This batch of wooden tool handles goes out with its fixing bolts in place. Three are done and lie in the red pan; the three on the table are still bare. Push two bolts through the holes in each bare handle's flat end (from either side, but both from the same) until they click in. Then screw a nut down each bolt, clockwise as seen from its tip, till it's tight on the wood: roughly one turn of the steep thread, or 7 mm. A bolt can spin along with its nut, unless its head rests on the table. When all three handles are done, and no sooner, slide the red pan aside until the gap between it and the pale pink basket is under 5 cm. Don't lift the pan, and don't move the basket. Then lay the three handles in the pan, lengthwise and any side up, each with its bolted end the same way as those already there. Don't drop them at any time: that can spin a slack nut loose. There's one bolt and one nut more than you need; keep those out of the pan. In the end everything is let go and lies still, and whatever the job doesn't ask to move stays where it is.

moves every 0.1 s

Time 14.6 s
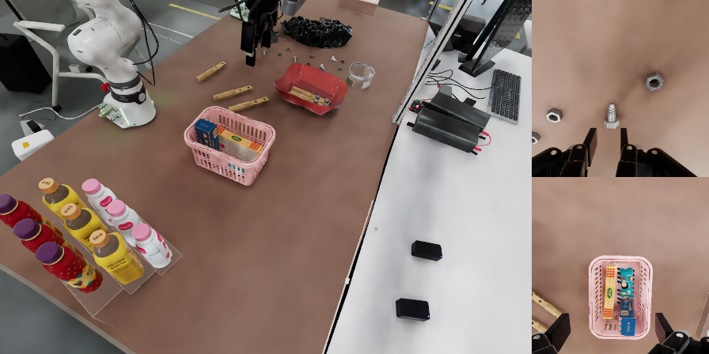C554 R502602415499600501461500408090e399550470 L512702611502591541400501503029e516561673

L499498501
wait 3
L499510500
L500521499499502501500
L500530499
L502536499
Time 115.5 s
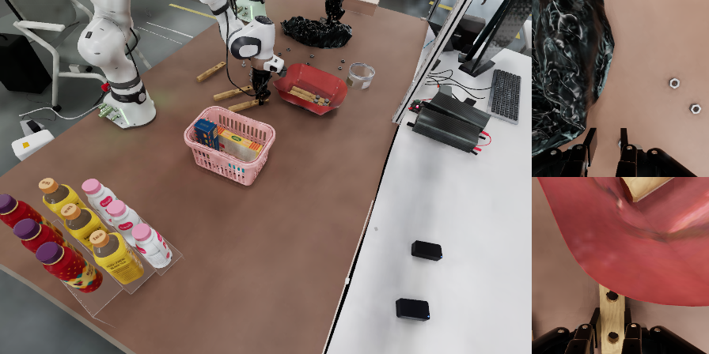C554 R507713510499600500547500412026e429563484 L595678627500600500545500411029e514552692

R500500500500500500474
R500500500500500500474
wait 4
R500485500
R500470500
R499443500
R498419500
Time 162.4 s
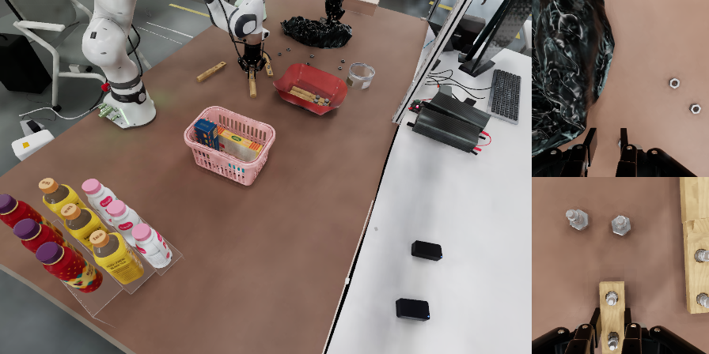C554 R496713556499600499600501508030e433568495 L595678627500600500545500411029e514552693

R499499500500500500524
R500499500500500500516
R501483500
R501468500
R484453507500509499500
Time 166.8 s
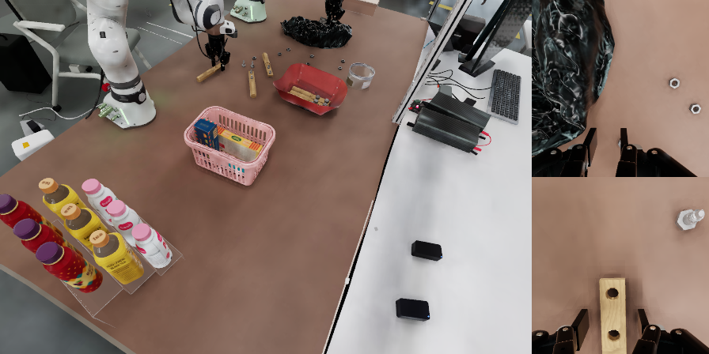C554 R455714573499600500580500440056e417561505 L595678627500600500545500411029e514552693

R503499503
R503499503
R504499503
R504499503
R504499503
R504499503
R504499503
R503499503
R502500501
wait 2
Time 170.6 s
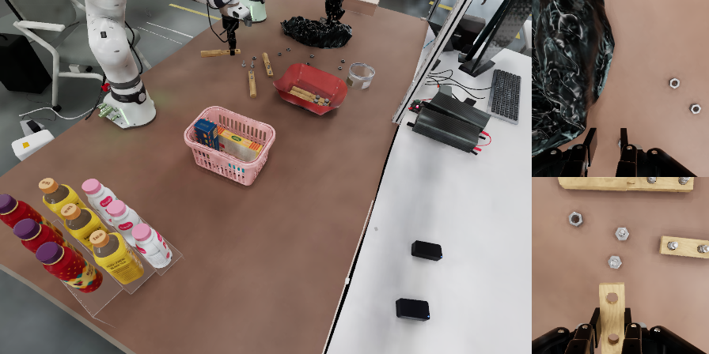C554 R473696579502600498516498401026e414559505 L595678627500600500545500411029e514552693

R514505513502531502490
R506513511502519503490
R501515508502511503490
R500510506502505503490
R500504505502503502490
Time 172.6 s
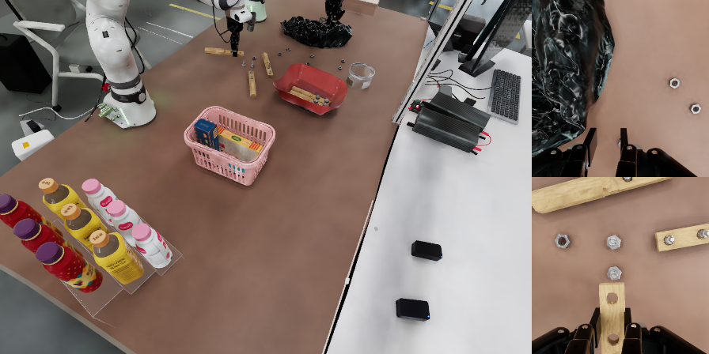C554 R476699582500600500493500400026e419562508 L595678627500600500545500411029e514552693

R532502498500500500490
R539504499
R537512500
R534518500
R522522501
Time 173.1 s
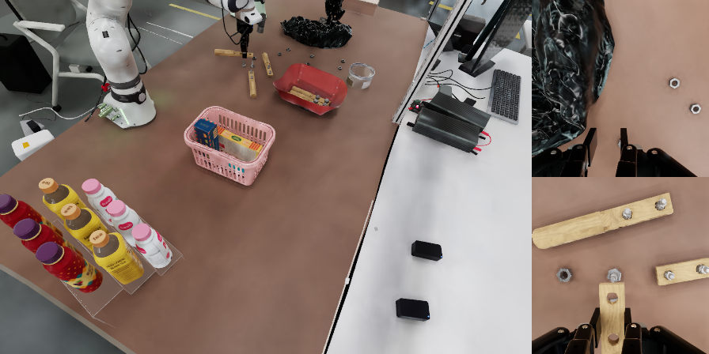C554 R488701582501600501492501400026e423566509 L595678627500600500545500411029e514552693

R513523500
R507517500
R504509500
R505503499
R505501499
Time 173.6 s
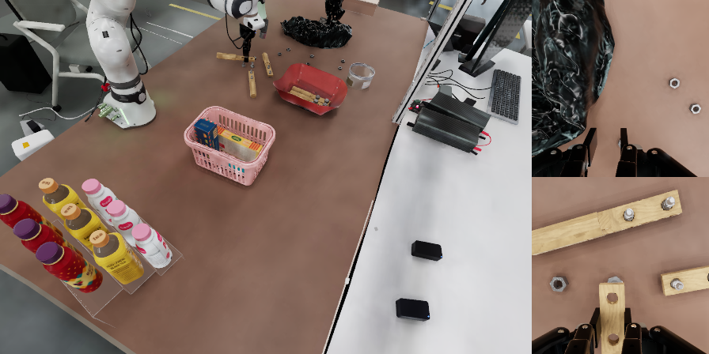C554 R490706582499600501491500400026e427569510 L595678627500600500545500411029e514552693

R505500499
R504501498
R504501498
R504501498
R504501498
R504501498
R504501498
R503501498
R503502498
R502502498
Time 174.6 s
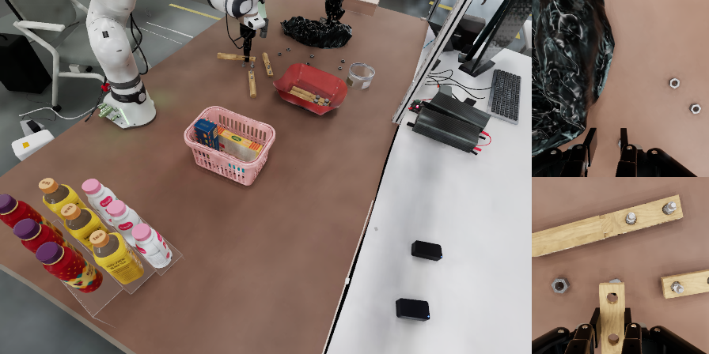C554 R490705582500600500493500400026e427569510 L595678627500600500545500411029e514552693

R501502498
R501501498
R501501498
R501501498
R501501498
R501501498
R501501498
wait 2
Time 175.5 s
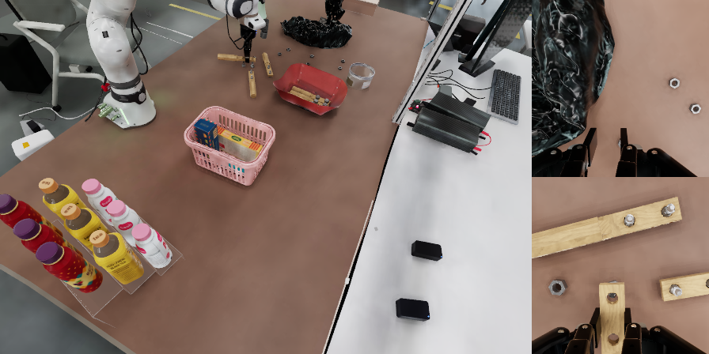C554 R491706581500600500493500400026e428570510 L595678627500600500545500411029e514552693

R500502500
R500504501
R500506501
R500507501
R501506501
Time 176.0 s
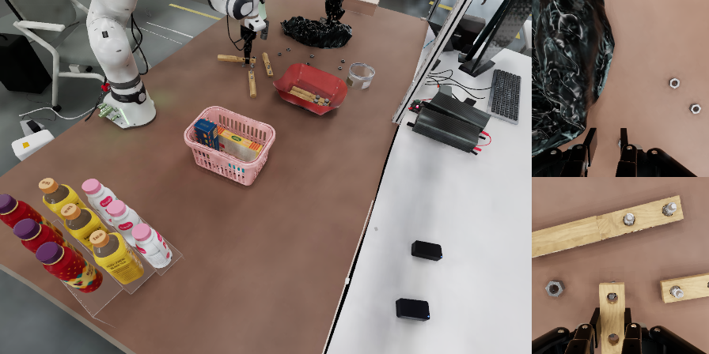C554 R491708581499600499494499400026e429570510 L595678627500600500545500411029e514552693

R503505501
R503504502
R502503503
R499503503
R497503503
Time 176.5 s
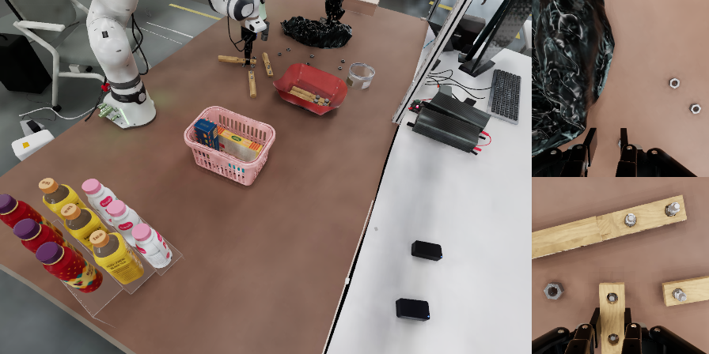C554 R491709581499600499494499400026e429571511 L595678627500600500545500411029e514552693

R496503502
R496503500
R497503499
R498504498
R500504498
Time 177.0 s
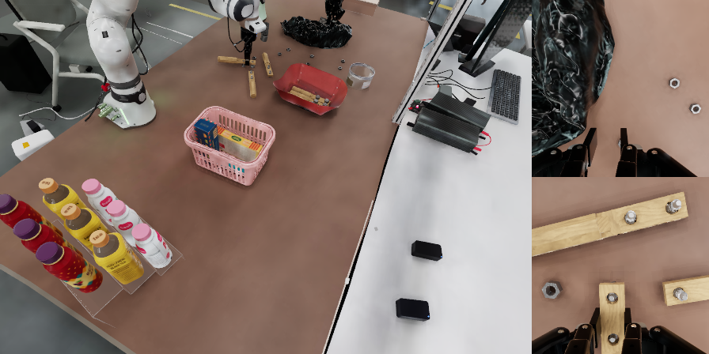C554 R491710581498600499494499400026e430572511 L595678627500600500545500411029e514552693

R502504498
R501504500
R501505501
R500507502
R501510502
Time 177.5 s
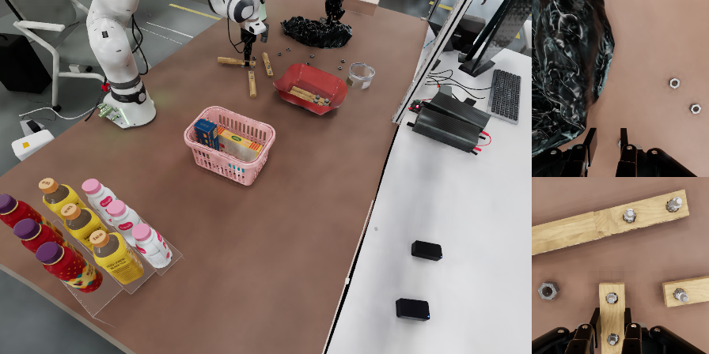C554 R491711581498600499494499400026e430572511 L595678627500600500545500411029e514552693

R501512502
R501513502501502498490
R502510502501502498490
R502507501501502498490
R501505501501502498490
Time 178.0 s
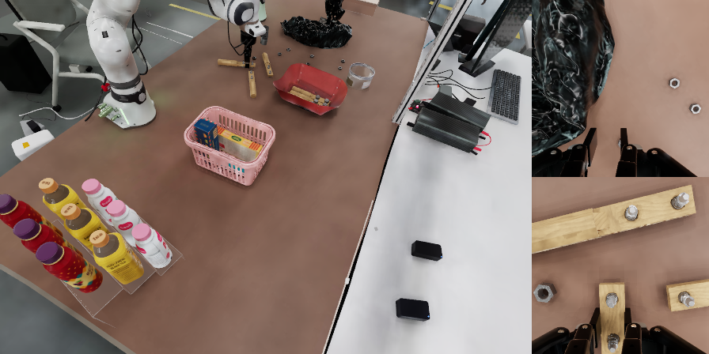C554 R491713581498600499495499400026e431573511 L595678627500600500545500411029e514552693

R501505501501502498490
R501505501
R501505501
R501505501
R500505500
R499505500
R499505500
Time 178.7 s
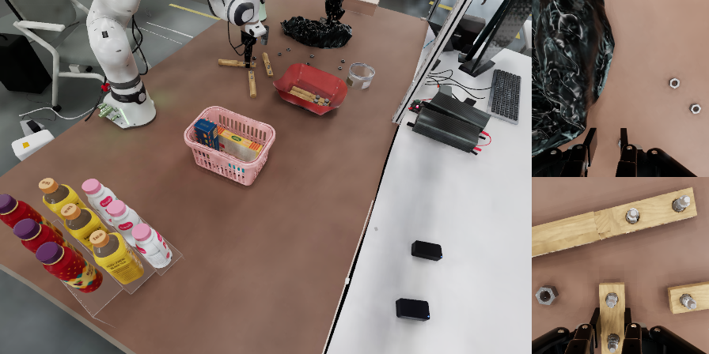C554 R491713581499600500494500400026e431574511 L595678627500600500545500411029e514552693

R498505500
R498505500
R498505500
R499502500500501499524 L500500500500500500514
R500499500500500499524 L500500500500500500514
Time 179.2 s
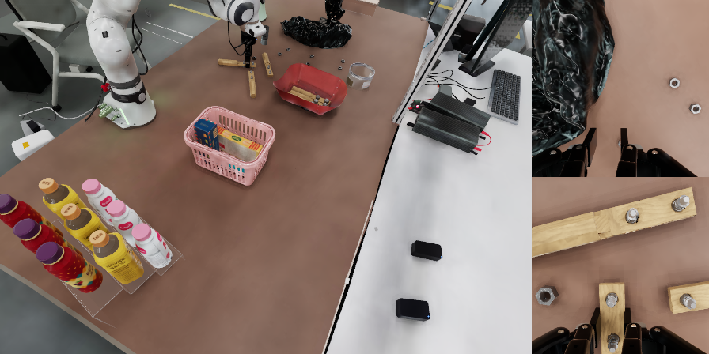C554 R491713581499600500494500400030e431574511 L595678627500600500545500411036e514552693

R500499500500500499524 L486501497500500500514
R499499499500500499516 L472502494
R499483500 L446504488
R499468500 L426505484
R505446487500503500500 L412504481
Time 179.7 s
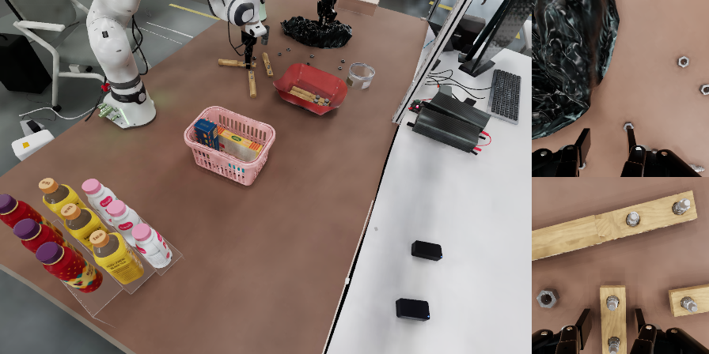C554 R493712582500600500494500400050e431573511 L582680623499600502544502410044e512551695

R509428474499505500500 L405504482498498499500
R516425452499510501500 L405504484498497499500
R520430435500513502500 L407504485498497498500
R521440424501514503500 L416513487498498498500
R520449419501514503500 L424522488498498498500
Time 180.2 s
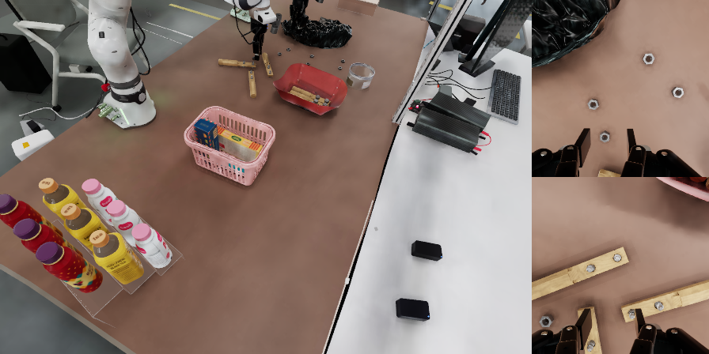C554 R506691564502600498479499402050e424564502 L547684616498600501545502411044e506548702

R519455419502514503500 L443534492499498498500
R517457422502514503500 L458542495499497498500
R518464423502514503500 L475543496499497498500
R519470423502514503500 L486543496500497499500
R520477423503515503500 L493535496500497499500
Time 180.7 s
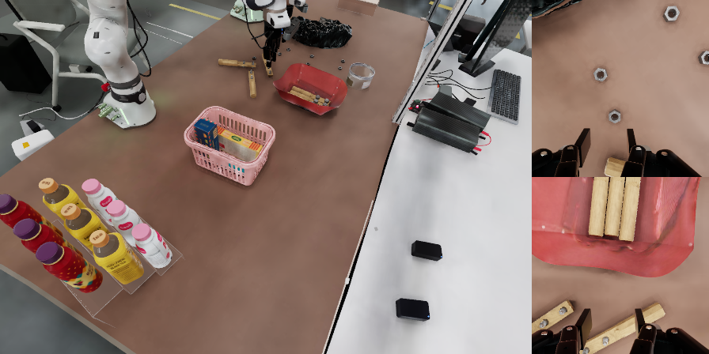C554 R519680533502600497459498409050e421559492 L533696615499600500545500411044e504549696

R523481425504515503500 L497526496
R526483426504515503500 L499516496
R529482428504515502500 L499509495
R531483432504515502500 L499505495
R533486435505514502500 L498504495
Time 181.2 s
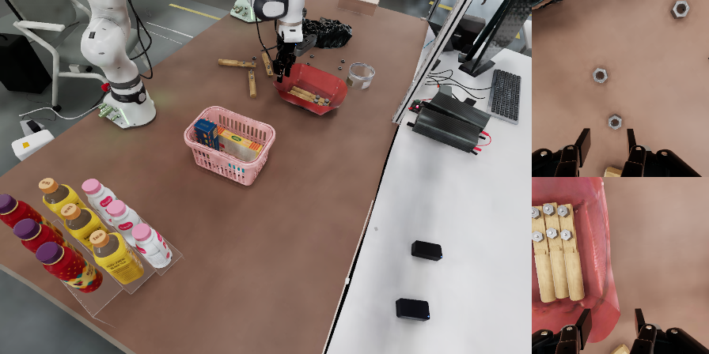C554 R531676500502600495439498421050e422559485 L533700615500600501547501412044e503550691

R532490442505513503500 L498504495
R532492448505512503500 L498504495
R528493459505510503500 L498504495
R525493467506508502500 L498504495
R519493479506506502500 L499504496
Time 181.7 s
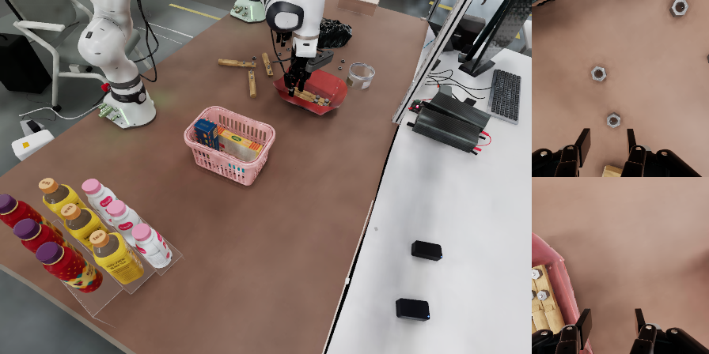C554 R542675477501600495427497432050e429564480 L533700614500600500547500412044e503550691

R514492487506504502500 L499504497
R508492497506501502500 L500503498
R504492504505500501500 L501501499
R501493508505499501500 L501501499
R499493509505499501500 L501500499
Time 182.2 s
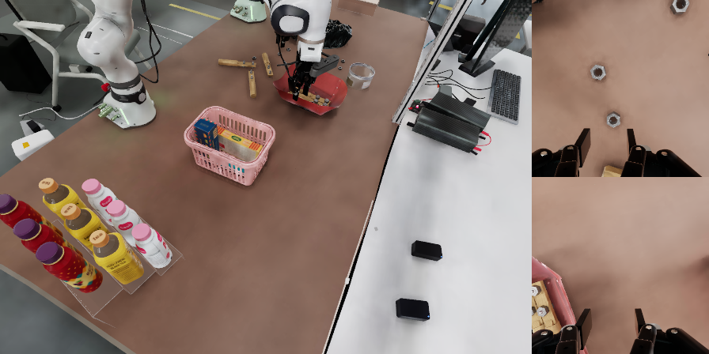C554 R545675473501600495425498434050e432566478 L532701614500600500547500412044e503551690

R499493509505499501500 L501500499
R499493509505499501500 L501500499
R499493510505499501500 L501500499
R499493510505499501500 L501500499
R499493508505498501500 L501500499
R498494507504498502500
R498494507504498502500
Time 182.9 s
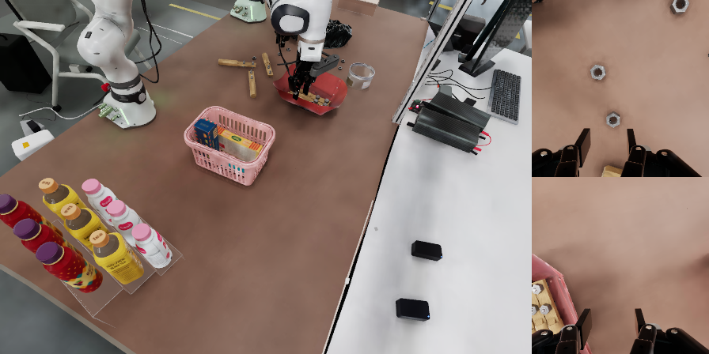C554 R545674474501600497424498435050e432566478 L532701614500600500547500412044e503551690

R499495506504498501500
R499495506504498501500
R499496506504498501500
R499496506504498501500
R499496506503498501500
R499496506503498501500
R499496506503498501500
R499496506503498501500
R499496506503498501500
R499496505503499501500
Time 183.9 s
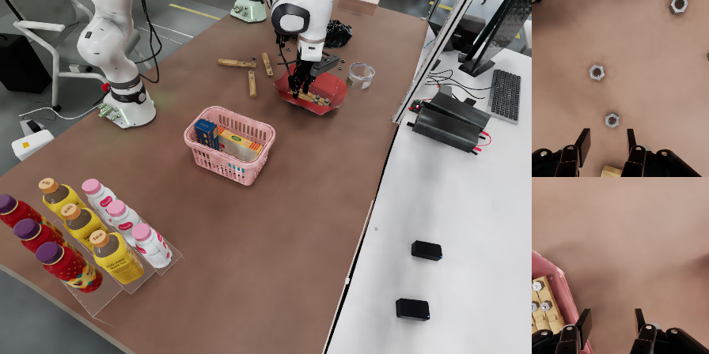C554 R545674475500600498425499434050e432566478 L532701614500600500547500412044e503551690

R500496504
R500497502
hold
hold
hold
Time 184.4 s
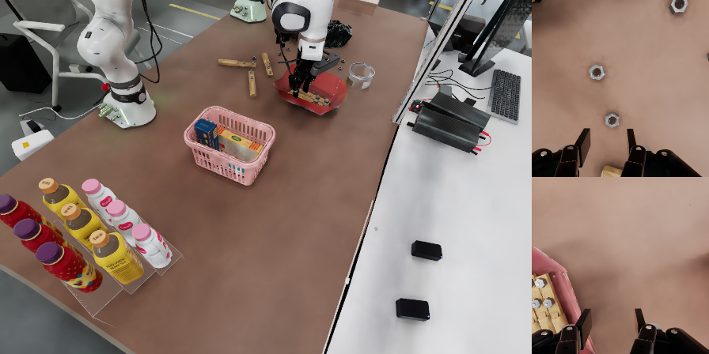C554 R545673475500600499425499433050e432566478 L532701614500600500547500412044e503551690

hold
hold
hold
L500509500
L500517500
L501526499
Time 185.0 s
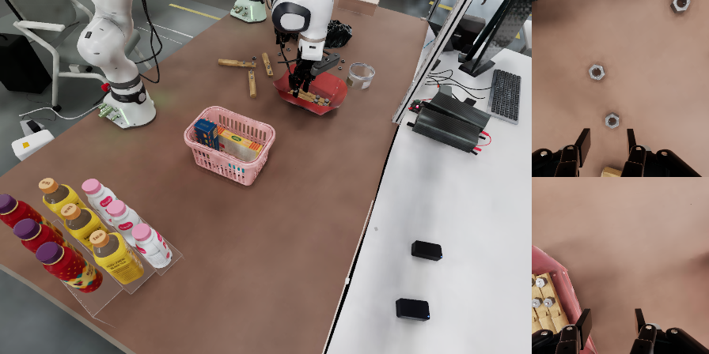C554 R545673475499600500425499433050e432566478 L533703614499600500547500412044e503552688

L501533499
L500532499
L499528498
L499518497
L499509497
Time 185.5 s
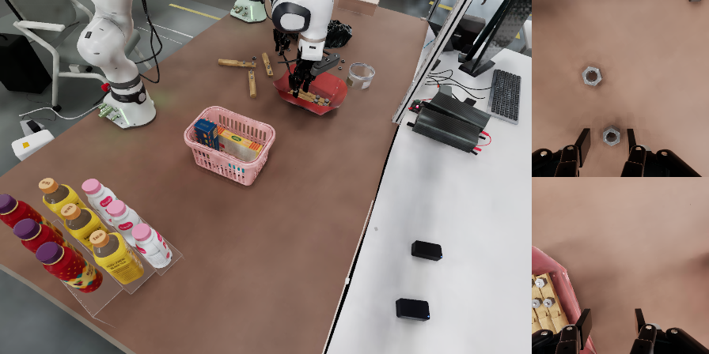C554 R545673475499600500425499433050e432566478 L533712614501600501547500412044e502555679

L500503497
L500499498
hold
hold
hold
L499499500499500501460
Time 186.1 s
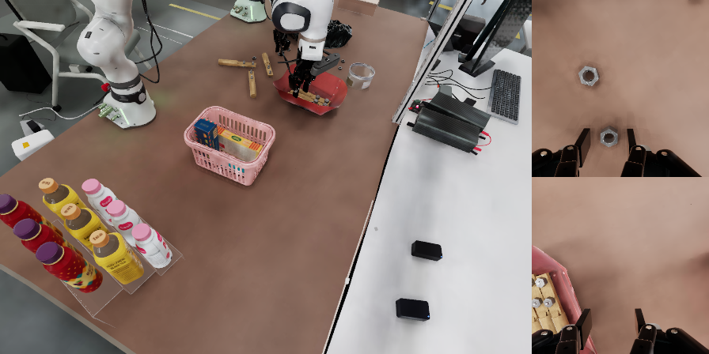C554 R545673475499600500425499433050e432566478 L533713614501600501547500412043e502556678

L499499500499500501460
L499499500500500500460
L499499500500500500474
L498499500500500500481
L498499500500500500481
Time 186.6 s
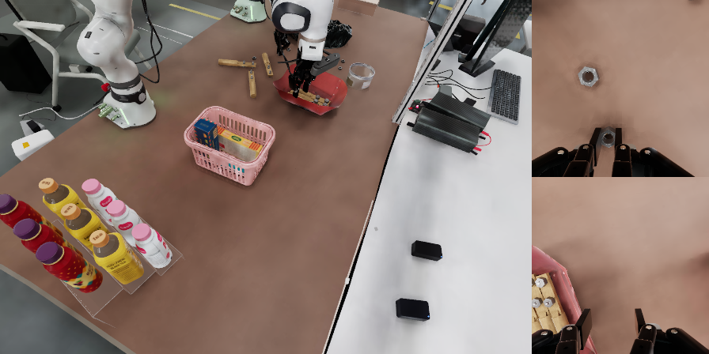C554 R545673475499600500425499433050e432566478 L533713614500600500546500411019e503556678

L498499500500500500481
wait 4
L500484500
L500470499
L494456478500483500490
L488447459500466501490
L481451437500451501490
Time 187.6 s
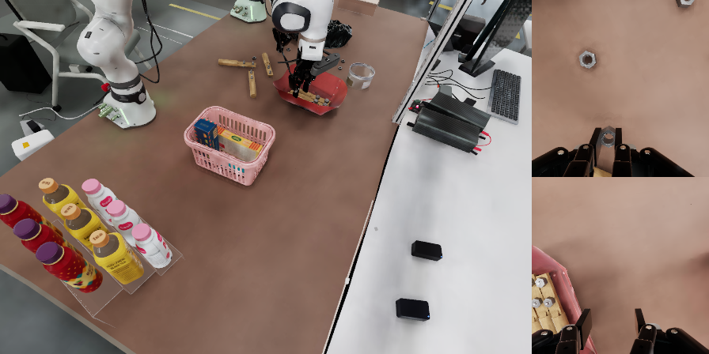C554 R545673475499600500425499433050e432566478 L531703606500600499563499422019e502554682

L477460424501443500490
L477474420502440500490
L480485419503440500490
L485495426504445500490
L489501432504451499490
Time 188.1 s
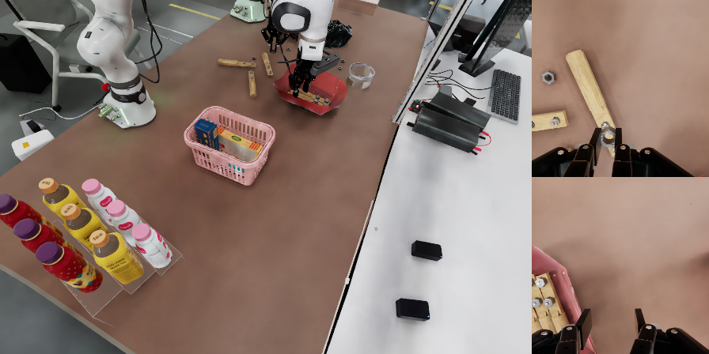C554 R545673475499600500425499433050e432566478 L521690578499600497599501484019e496557676

L494505448504463499490
L497506462503474499490
L498506473502482498490
L498504478502485498490e453527476
L499505485502489498490e459524481
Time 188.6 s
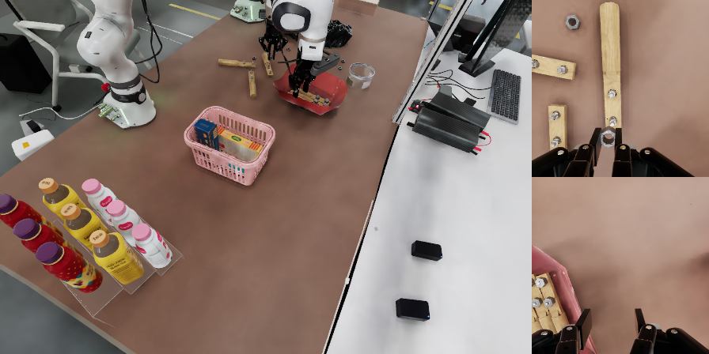C554 R545673475499600500425499433050e432566478 L519692566498600499599502515019e486565665

L501507489502493497490
L502505492501497497490
L502503495
L503499496
L502496496
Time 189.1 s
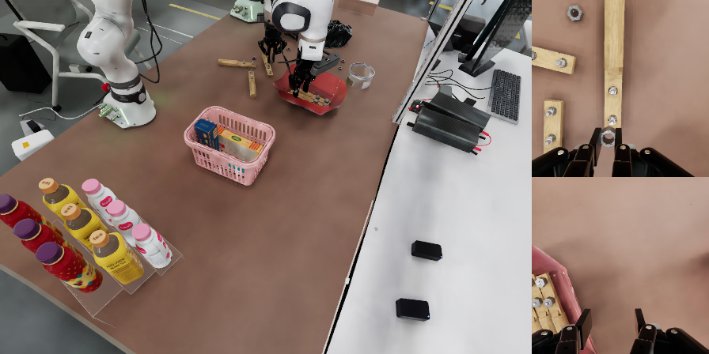C554 R545673475499600500425499433050e432566478 L519695564500600500598500518019e480569662

L501496496
L500496496
L500497497
L500498498
L500499498
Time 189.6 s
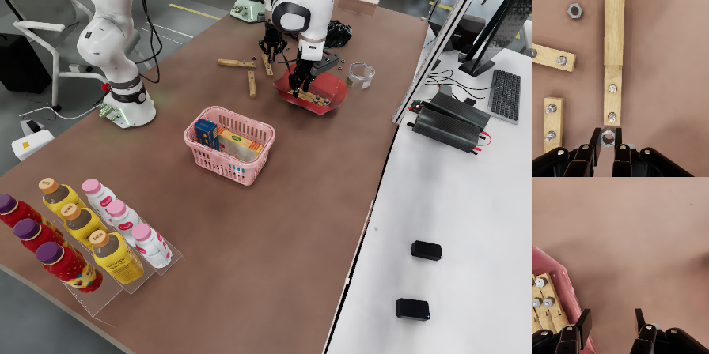C554 R545673475499600500425499433050e432566478 L519694564500600499598500519019e480569662

hold
hold
hold
hold
hold
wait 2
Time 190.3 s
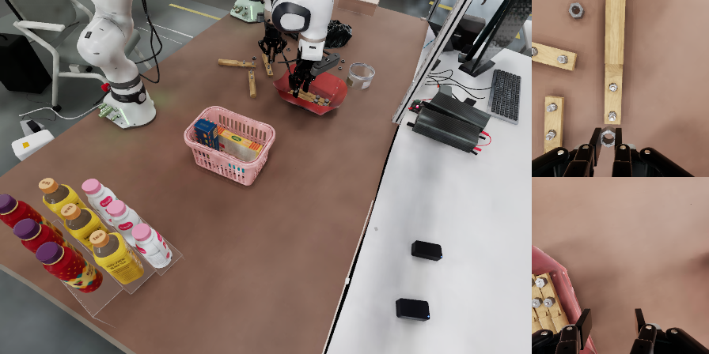C554 R545673475499600500425499433050e432566478 L519694563500600500598500519019e479570661

hold
hold
hold
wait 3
L499510502
L499520503
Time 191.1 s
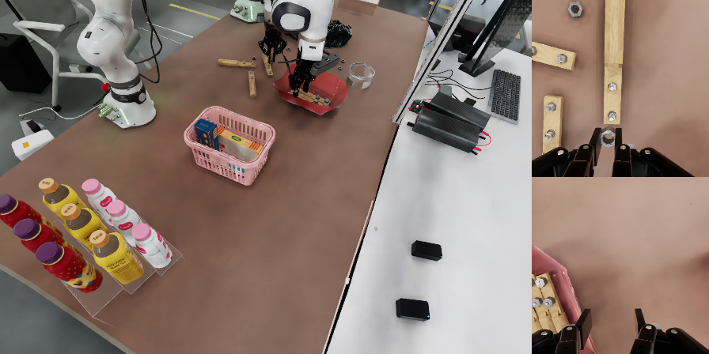C554 R545673475499600500425499433050e432566478 L519694563500600500598500520019e478571661

L499527503
L500531503e485519487
L501524501e486516489
L504515499
L505506498499502498490
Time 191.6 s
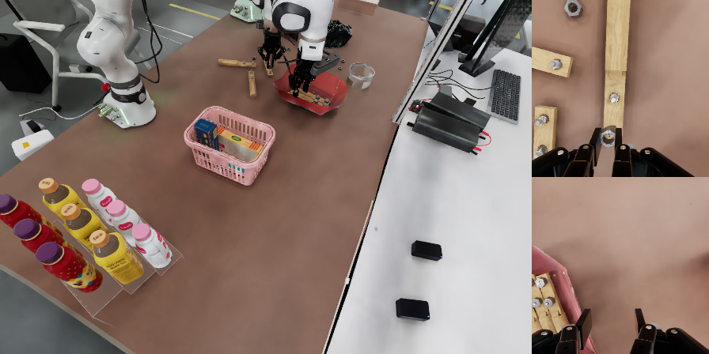C554 R545673475499600500425499433050e432566478 L518703565499600502598501521019e475575658

L504501496498502498490
L504499496
L504499497
L503500498
L503501498
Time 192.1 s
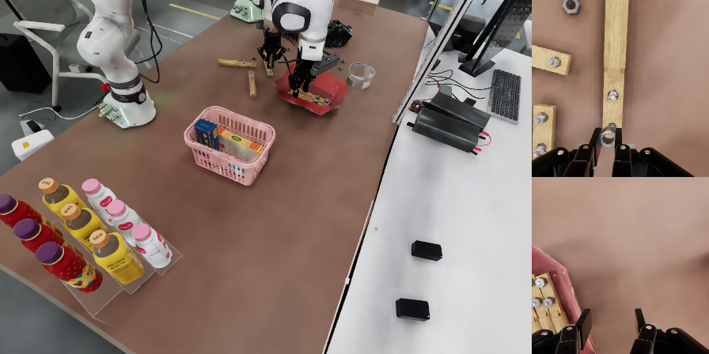C554 R545673475499600500425499433050e432566478 L519702564499600501598500520019e474575657

L502501499
L502501499
L502501499
L502501499
L502501499
L502501500
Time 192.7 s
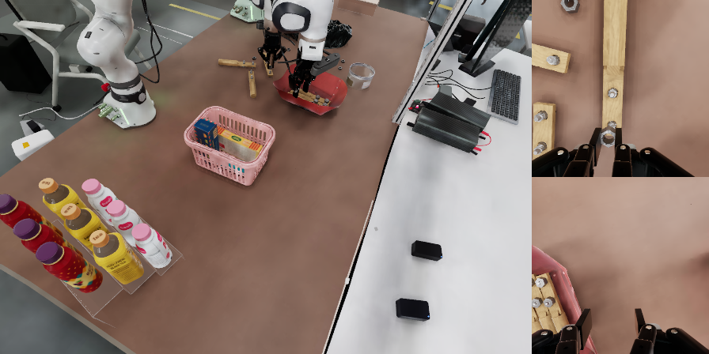C554 R545673475499600500425499433050e432566478 L519702564500600500598500519019e474575657

L501502501
L501502502
L501502503
L500501503
L500500502
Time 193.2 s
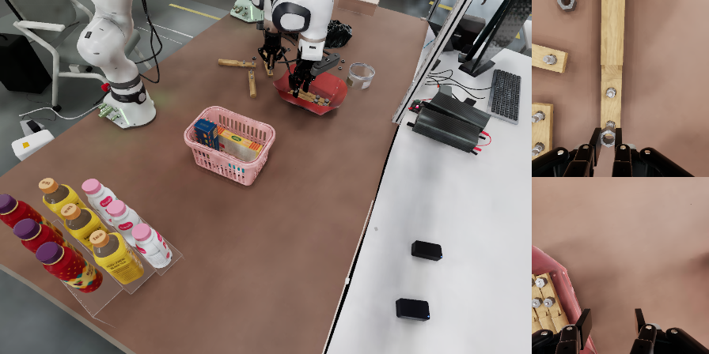C554 R545673475499600500425499433050e432566478 L519703564500600500598500519019e474576657

L500500502
hold
Le494503500
Le494503500
L500500502
L499501503
L498500503
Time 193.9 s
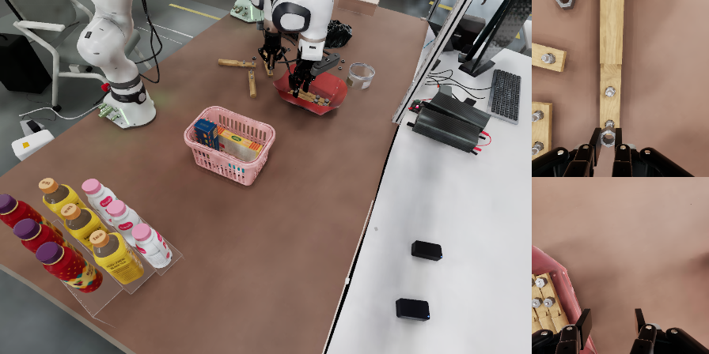C554 R545673475499600500425499433050e432566478 L520703564501600499598499519019e472576657

L499500503
L499499503
L499499502
L498499502
L498499502
L498499502
L498499502
L498499502
L498499502
L498499502
Le495503499
